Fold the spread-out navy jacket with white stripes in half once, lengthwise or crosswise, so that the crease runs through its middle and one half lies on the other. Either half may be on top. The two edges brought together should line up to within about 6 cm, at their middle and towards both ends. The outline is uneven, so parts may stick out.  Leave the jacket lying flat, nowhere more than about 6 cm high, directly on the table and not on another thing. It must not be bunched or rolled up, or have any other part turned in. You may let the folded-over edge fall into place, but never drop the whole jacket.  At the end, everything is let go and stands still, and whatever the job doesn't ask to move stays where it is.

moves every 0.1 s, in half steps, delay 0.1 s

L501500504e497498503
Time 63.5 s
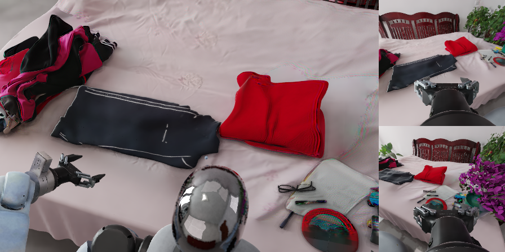C551 R641810384493556582600499509103e588779252 L431809458551560562576502435104e387782322

L505496515503500501500e491494512
L511492530504502501500e482488526
L517490543504504501500e472484542
L523490558506502500500e466478554
L532486572509502501500e462472566
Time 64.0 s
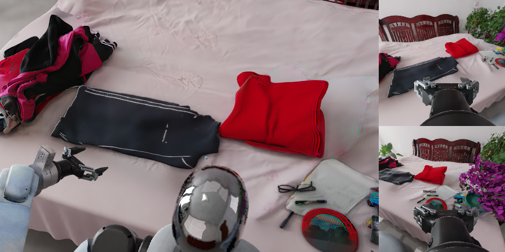C551 R641810384493556582600499509103e588779252 L433807466552557564576505435104e383779329

L541488579507504502500e461468582
L550486588508504499500e462464596
L559490596508502497500e465460606
L569496599506500498500e472458618
L580500599504500499500e482458629
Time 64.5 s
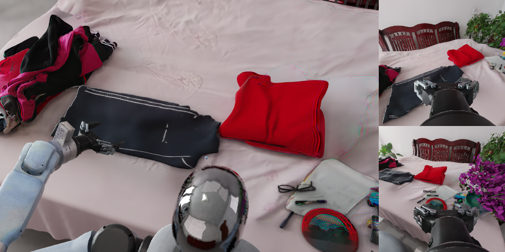C551 R641810384493556582600499509103e588779252 L446802489553551568575509434104e374771352

L590508600503498497500e493458636
L598518597501496497500e506458644
L606532590497494499500e520460648
L610542584496492499500e534464651
L615554574494490502500e551470650
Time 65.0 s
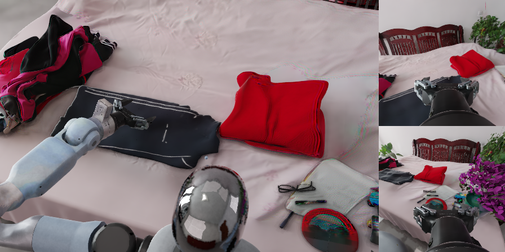C551 R641810384493556582600499509103e588779252 L471805514551548571578508438104e376760388

L616564563492488503500e567476646
L615572548491486505500e582478641
L611580537493484509500e594484632
L606592518491486512500e605490622
L598596501489484512500e613496609
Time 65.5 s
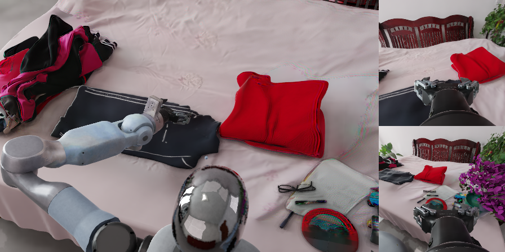C551 R641810384493556582600499509103e588779252 L500821528539554574586508449104e395755424

L588596490489482517500e619502596
L583594477490484519500e625508583
L573588466491484518500e623510567
L559582456494484519500e619512553
L552574450495486521500e615514542
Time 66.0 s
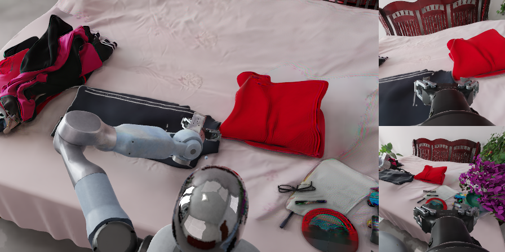C551 R641810384493556582600499509103e588779252 L521844524518565574591517463104e425756446

L543564447495488521500e608514530
L534552447496490518500e597514521
L527544450497490516500e586514514
L520536455499492515500e573512508
L514526463500494513500e559510505
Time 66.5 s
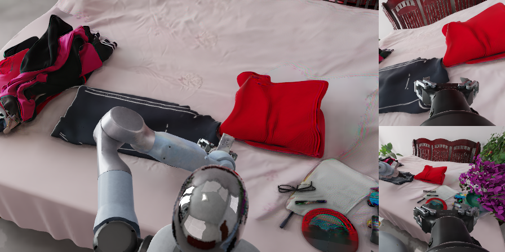C551 R641810384493556582600499509103e588779252 L530858510499569572591531472104e450759453

L507518472501494508500e541508502
L503510484e523504500
L500506494e508502499
hold
hold
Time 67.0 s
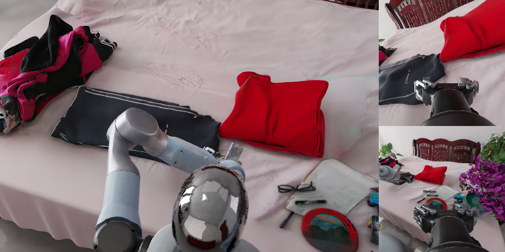C551 R641810384493556582600499509103e588779252 L532861505493569572590535475104e459760453

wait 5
L497516522500500500460
L495528540500500500460
L490530544501500502460
L494518525501500502474
L496514518500500500487
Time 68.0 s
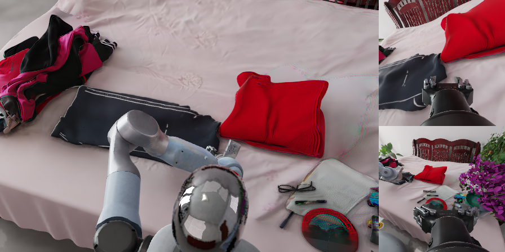C551 R641810384493556582600499509103e588779252 L530866512493568573590535475060e459762453

L500516519500502500495e508498499
L497516520e511498500
L498510520
L498506518
L498506511
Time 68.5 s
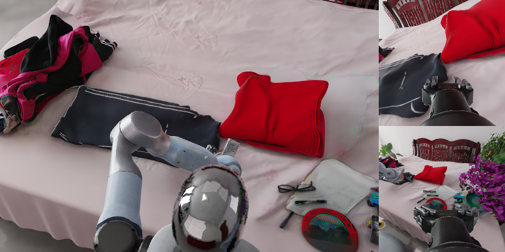C551 R641810384493556582600499509103e588779252 L530869516493568573590536475051e461763453

L498508507
L501506508
L501506508
L501506508
L499506504
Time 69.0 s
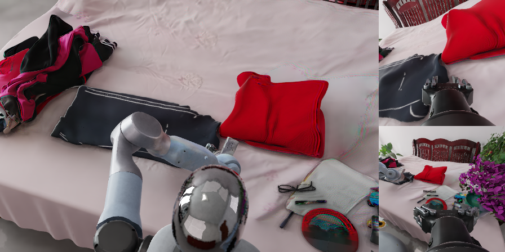C551 R641810384493556582600499509103e588779252 L530870519493568573590536475051e461764453

L500506500
L500504500
L499504498
L499504498
L499504498
L499504498
L499504498
L499504498
L499504498
L499504498
L499504498
hold
L499504498
L499504498498500501460
L499504498498500501460
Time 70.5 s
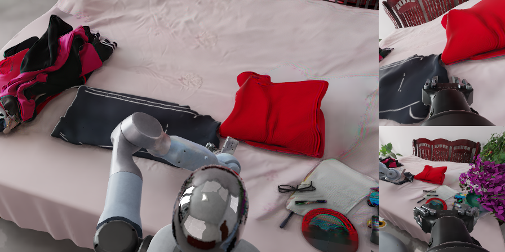C551 R641810384493556582600499509103e588779252 L530871519493568573590536475046e461764453

L501502497497500499460
L497502497498498501476
L489504498499498503489
L489504498501498502491
L491504499500498500491
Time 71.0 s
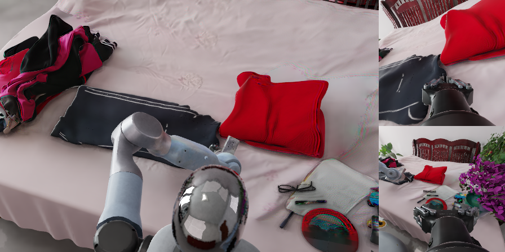C551 R641810384493556582600499509103e588779252 L531870519494568573590535474010e461764453

L494504500500498500491
L496502499
L496502499
L496502499
L496502499
L496502499
L496502499
L496502499
L496502499
L496502499
L496502499
L496502499
L496502499
L496502499
L492454503
L490408508499500496491
L490372520502500493491
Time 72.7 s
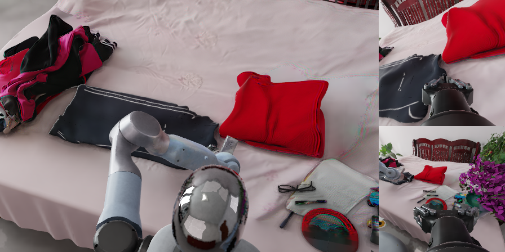C551 R641810384493556582600499509103e588779252 L528868518493570571590536474010e458761453

L490360527503500490491
L477366525504502492492
L470370528504502492492
L459378529501500491492
L452380532503500490492
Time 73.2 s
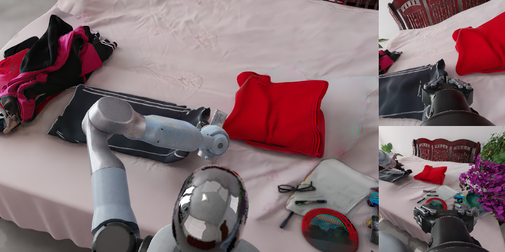C551 R641810384493556582600499509103e588779252 L519840523495571570591532474010e441745450

L442386533506500492492
L435392532504500492492
L428400532504500492492
L421402534504500492492
L430420529504500494492
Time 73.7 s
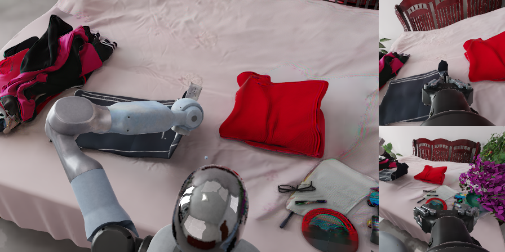C551 R641810384493556582600499509103e588779252 L500818529499573569593526474010e421736441

L438436528504498494492
L445446524502498495492
L462456520
L459458521505498496492
L447460519e466486465
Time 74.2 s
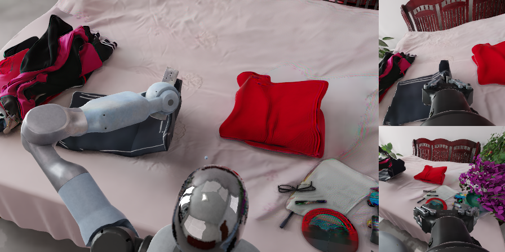C551 R641810384493556582600499509103e588779252 L486808533500573568594523475009e407734432

L430456523505498496492e460484459
L454462520506498498492
L452466519505498496492
L443468518
L424468520503496497492e465496461
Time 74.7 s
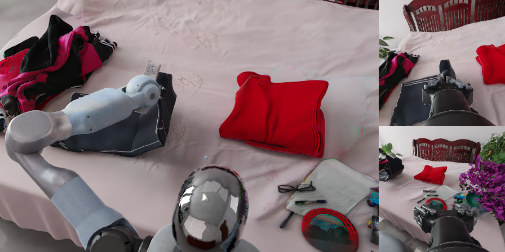C551 R641810384493556582600499509103e588779252 L472804536502573568594521474009e400734425

L453472517e484484474
L450472515506498498492
L438476516505500496492
L423480517
L450480515503498497492e488488477
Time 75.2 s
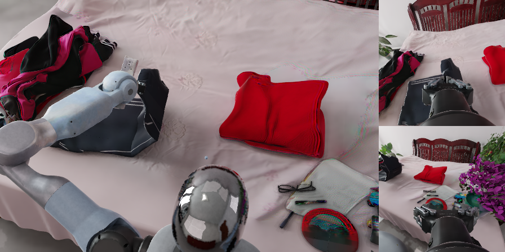C551 R641810384493556582600499509103e588779252 L456802538503573568595519475009e392735417

L452484513e490484478
L437484514504498499492
L421490515503496497492
L447488512
L451492511e491494482
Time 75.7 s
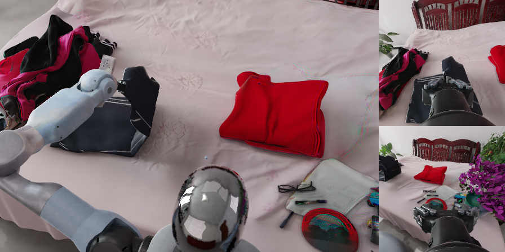C551 R641810384493556582600499509103e588779252 L441803540504574567596516476009e387737410

L443498512503500497492e490492478
L424502512
L445496511
L453502510503498497492
L446510510e493498486
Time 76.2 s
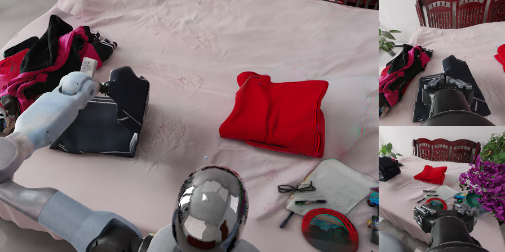C551 R641810384493556582600499509103e588779252 L428806541506574567596514477009e384739406

L427518509501496497492e493496486
L448506508
L455506512504498499492
L449518512
L434530511503498497492e501492496
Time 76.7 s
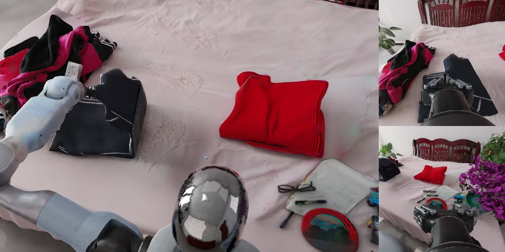C551 R641810384493556582600499509103e588779252 L415813541507574567597511477009e382740404

L454518508e507478502
L452516508
L453520512504500499492
L438532509501500497492
L454520508e508492510
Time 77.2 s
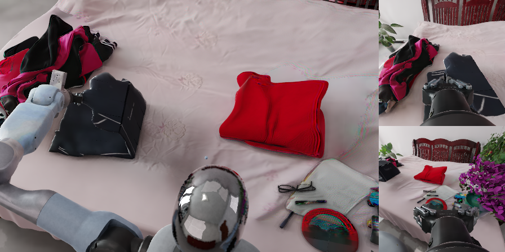C551 R641810384493556582600499509103e588779252 L403822542509574567597508478010e383740404

L455520510e510490516
L453526510502500499492
L439538509
L458522508
L465524510502500499492
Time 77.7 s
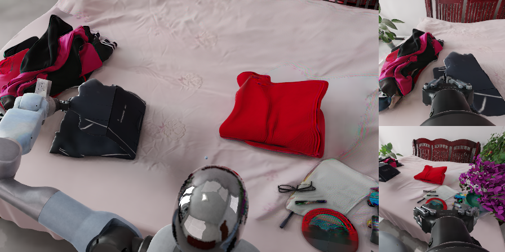C551 R641810384493556582600499509103e588779252 L390833542509574566598507479010e385741408

L469530515
L455544512502502499492
L470528511
L469528513
L476538515504500499492
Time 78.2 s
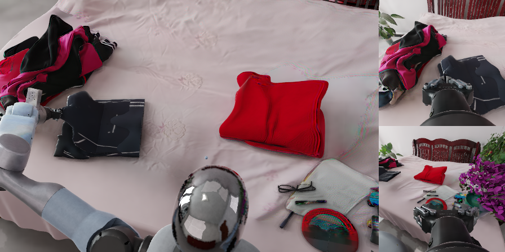C551 R641810384493556582600499509103e588779252 L381844542511575566598504478010e388744414

L471550513
L476536511
L487528511501502502492
L494526513
L495524510502502499492
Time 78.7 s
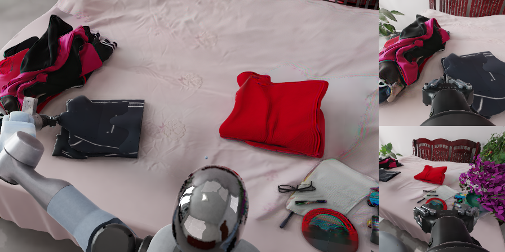C551 R641810384493556582600499509103e588779252 L376855543512574566598502479010e392751422

L497518510
L498512511
L500508511
L502504512
L502500512
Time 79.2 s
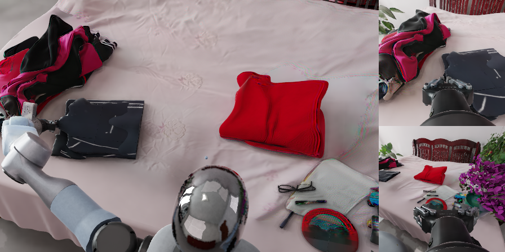C551 R641810384493556582600499509103e588779252 L374862543513575565598502479010e395756425

L504498511
L504498511
L504498511
L504498511
L504496511
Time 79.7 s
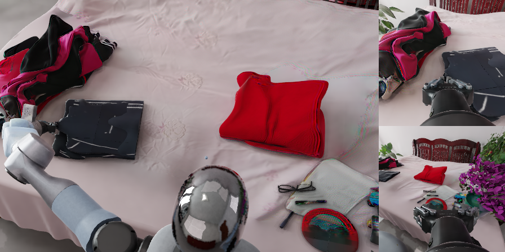C551 R641810384493556582600499509103e588779252 L374864543513575565598502479010e396758426

L504492511
L504490511
L506490511
L506490511
L506490511
L506490511
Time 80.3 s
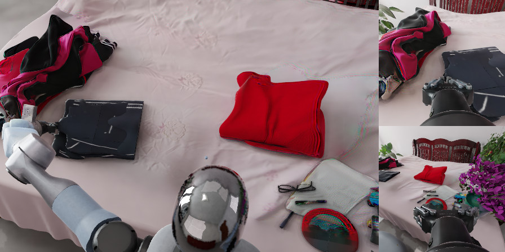C551 R641810384493556582600499509103e588779252 L373865543513574565598502479010e396758427

L505492509
L505494507
L503496503
hold
hold
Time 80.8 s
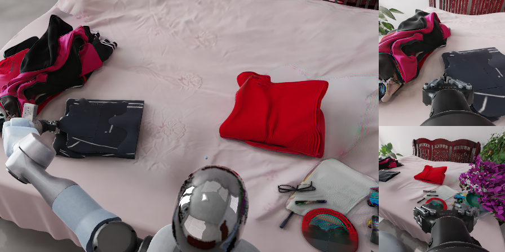C551 R641810384493556582600499509103e588779252 L374863544513574566598502478010e396758427

hold
hold
L500502500499500498540
L500502500499500498540
L499502498500500500540
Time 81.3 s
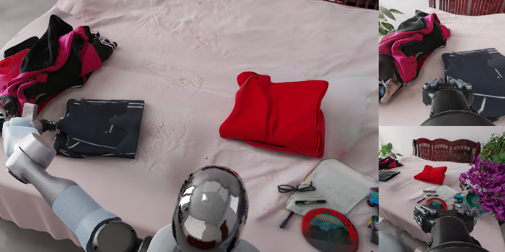C551 R641810384493556582600499509103e588779252 L374863545513574566598502478025e396758427

L499502496500500500540
L497502497500500500540
L495500498500500500540
L497500497500500500530
L497500499500500500516
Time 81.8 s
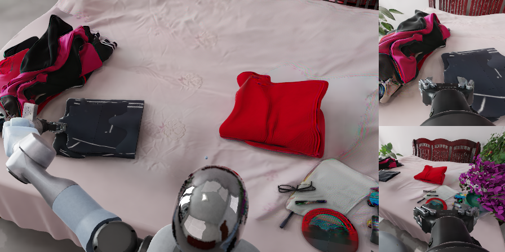C551 R641810384493556582600499509103e588779252 L374863545514574566598502478092e396758427

L500500500500500500506
hold
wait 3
L499458479
L498414458
L500386453
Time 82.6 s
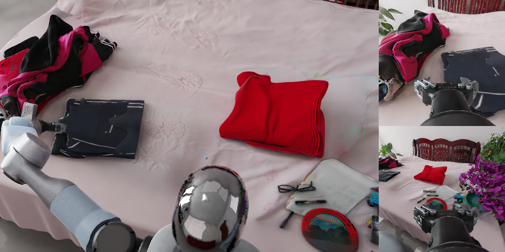C551 R641810384493556582600499509103e588779252 L373859541512575565597504477103e393755422

L513390459502500493500
L519422483504500492500
L517458505507500495500
L510490503
hold
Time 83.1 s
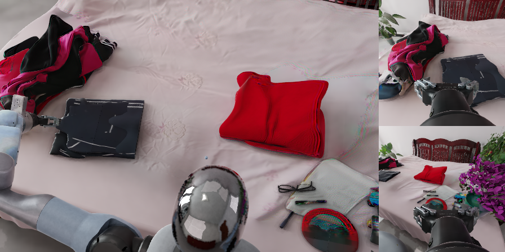C551 R641810384493556582600499509103e588779252 L374841534514574566597502478103e381749403

hold
hold
hold
hold
hold
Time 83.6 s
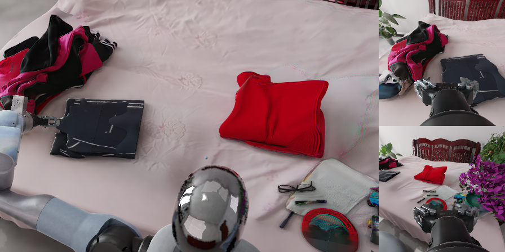C551 R641810384493556582600499509103e588779252 L374842534514574566597502478103e380749402

hold
hold
hold
hold
hold
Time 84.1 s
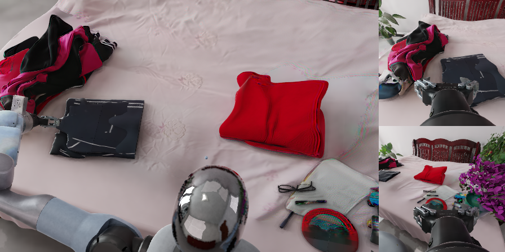C551 R641810384493556582600499509103e588779252 L374842534514574566597502478103e380749402

hold
hold
hold
hold
hold
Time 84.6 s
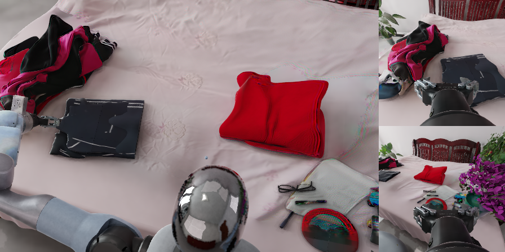C551 R641810384493556582600499509103e588779252 L374842534514574566597502478103e380749402

done
